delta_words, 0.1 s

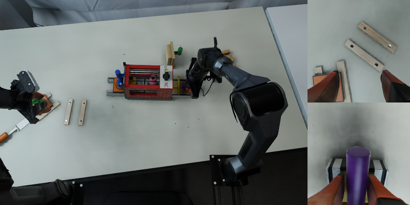R 165 822 362, -11 99 0, -2 0 -100, 22. L -366 729 250, 38 90 21, 56 -4 -83, 48. Camera 869, 2 94 33, 100 -2 0

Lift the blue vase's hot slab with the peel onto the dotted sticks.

R right 0 close 11 L left 26 down 9 near 19 tipnear 2 ccw 1 tipleft 2 open 1
